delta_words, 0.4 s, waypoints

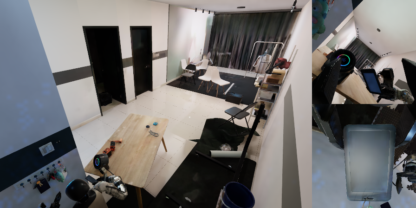R -544 1232 822, -98 18 -4, -5 -51 -86, 68. L -770 1185 690, 14 -56 82, 57 -64 -53, 79. Camera 1369, 0 47 88, 100 0 0

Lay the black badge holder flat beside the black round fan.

R right 50 down 17 away 27 tipaway 4 cw 10 tipright 7 close 41 L left 1 down 4 away 1 tipnear 1 open 1
